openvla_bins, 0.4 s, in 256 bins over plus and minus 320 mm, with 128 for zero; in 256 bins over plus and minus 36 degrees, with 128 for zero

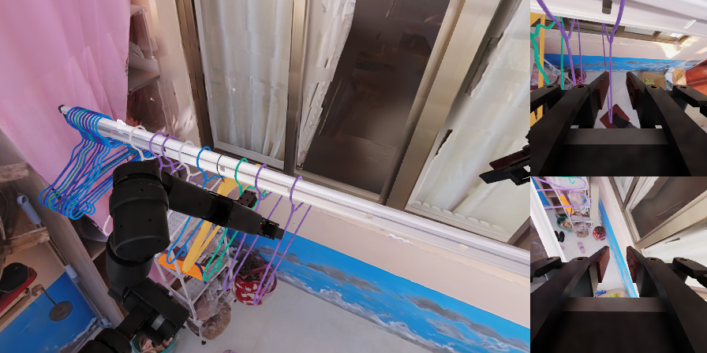R 454 -11 626, -14 25 96, 72 -64 27, 28. L 15 119 691, 49 32 81, 80 19 -57, 28. Camera 2086, 0 -73 -68

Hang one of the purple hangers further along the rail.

128 128 128 128 128 128 82 128 129 128 126 128 128 83
